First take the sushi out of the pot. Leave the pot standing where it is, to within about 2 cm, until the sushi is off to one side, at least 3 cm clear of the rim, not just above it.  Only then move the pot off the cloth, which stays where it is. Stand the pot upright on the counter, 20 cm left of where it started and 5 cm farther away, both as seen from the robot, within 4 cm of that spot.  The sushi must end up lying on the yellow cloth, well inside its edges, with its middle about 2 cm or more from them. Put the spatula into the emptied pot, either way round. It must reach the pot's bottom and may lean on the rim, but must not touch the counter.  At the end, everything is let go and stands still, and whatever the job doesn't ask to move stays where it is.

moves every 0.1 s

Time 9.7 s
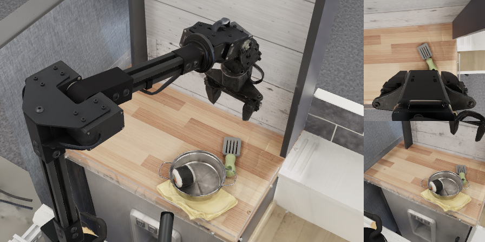C549 R519651391505598517418495556052

R495505494500507502493
R491511489500514505493
R489513486501517506500
R489512487502517505500
R490512486502518505500
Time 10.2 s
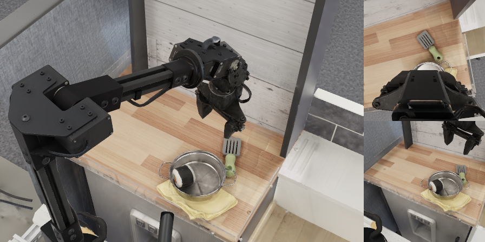C549 R513657386500599516433488573045

R490512486501518506500
R491512486501518505500
R490513486502518505500
R490513487502518505500
R491513487501519506500
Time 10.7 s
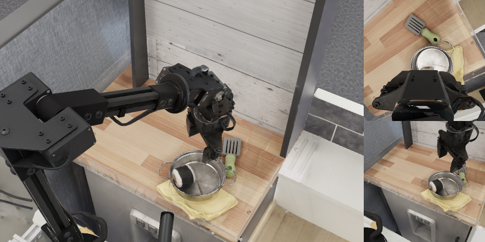C549 R507663381496598518457482589045

R492515489501518505500
R493515491501516505500
R496510494501511504500
R499509498501508502500
R499509500501507501500
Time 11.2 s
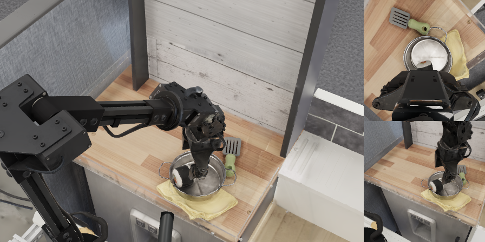C549 R503670377494598521480478596045

R498509500501505501500
R498509500500504501500
R498508501500504501500
R499508501500504501500
R498509501500503502500
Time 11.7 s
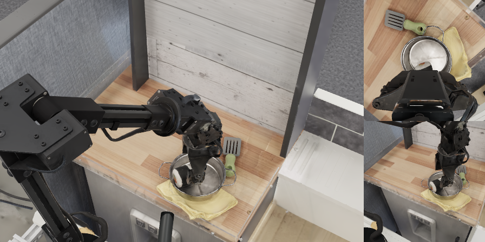C549 R503672377495597523487477596045

R498507500
R499504500
R500502501
R500502501
R500502501
R500502501
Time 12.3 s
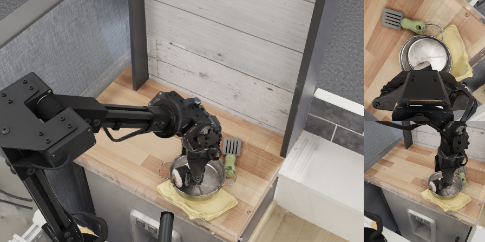C549 R502673377494597523488477597045

hold
hold
hold
hold
R500510505
R501519510
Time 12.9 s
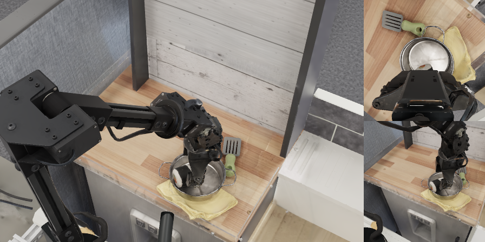C549 R503675378495597524490476597045

R498521508
R497517504
R498513502
R498512502
R498511502
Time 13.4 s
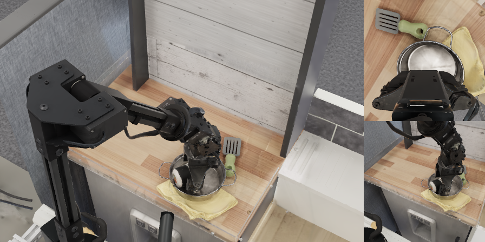C549 R503683381495597523491476597045

R497509501
R497506500499499500473
R498504499499499500473
R497503498499499501484
R497502499499499501489
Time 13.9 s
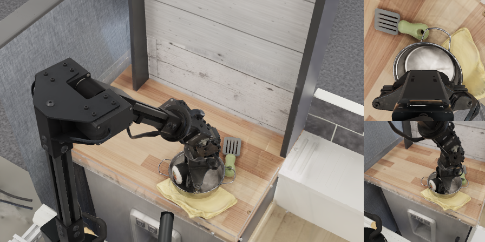C549 R503684382495597524491476597029

R497502498499499501489
R497502498499499501489
R501494497
R504485496
R504468496
R504454498
R507465501503501497490
R507484501502502497490
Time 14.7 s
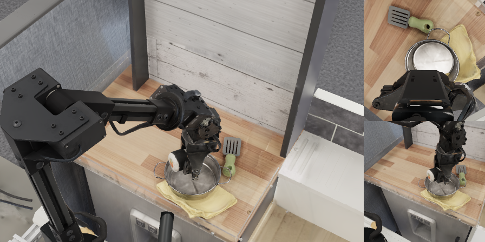C549 R502674381492597522487477597029

R505494498
R504495499
R504495499
R504496499
R503497499
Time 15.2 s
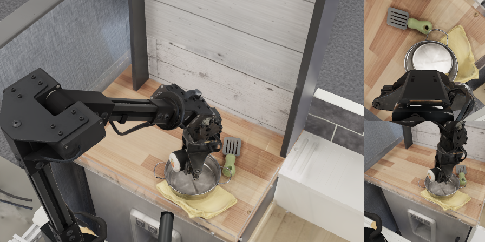C549 R502674381493597521488478597029

R503497499
R501498500
hold
hold
hold
R496501513498493499490
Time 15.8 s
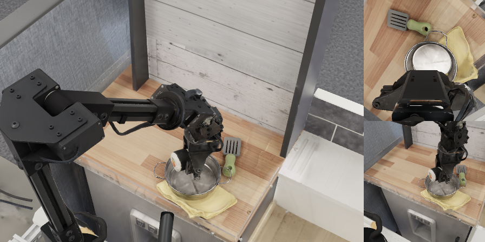C549 R503673381494597522488478597029

R492502528496487497490
R491502525497489498490
R488505525495487499490
R490503530494485498490
R488503539494482497490
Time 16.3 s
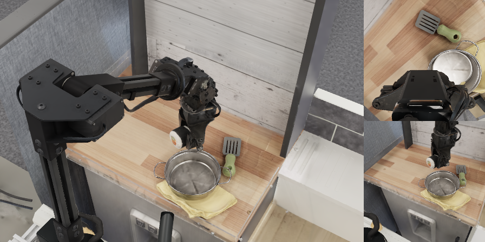C549 R502671394496599514467485593029

R487504538493481497490
R488511535492481497490
R489518532493483497490
R490516520495488499490
R492518510496491500490
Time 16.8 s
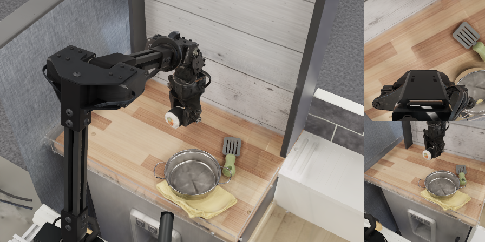C549 R500675407499600504447496585029

R495520505496491499490
R495522505496491499490
R495518506498492499490
R496515504500494499490
R496513502500496500490
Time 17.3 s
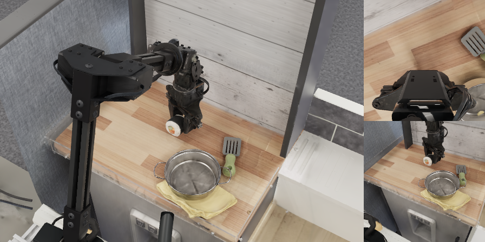C549 R499682408500600499440500580029

R495512501
R495512501
R495513500
R494513500
R494511500
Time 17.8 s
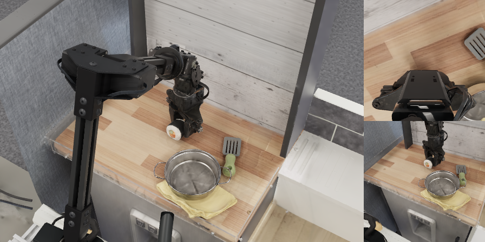C549 R500685408500600500440500580029

R495507500500498500520
R495506500500498500520
R495505501500498500515
R495505501
R495504501
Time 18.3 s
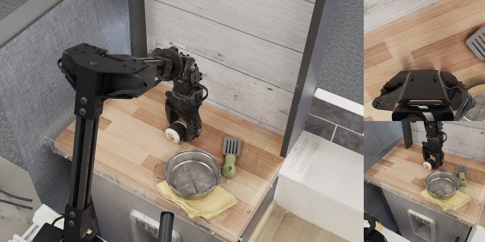C549 R499686408500600500439500579048

R496504500
R498502500
hold
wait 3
R500481501
R502461502
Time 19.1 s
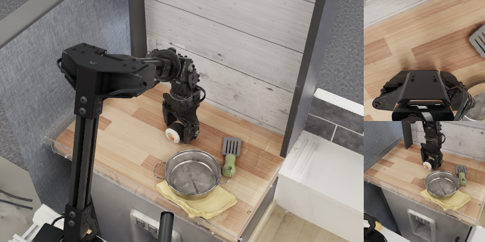C549 R498685407499600497439502579048

R507456489500500500479
R513455480503500499479
R516473469501501499487
R520489462
R516496467
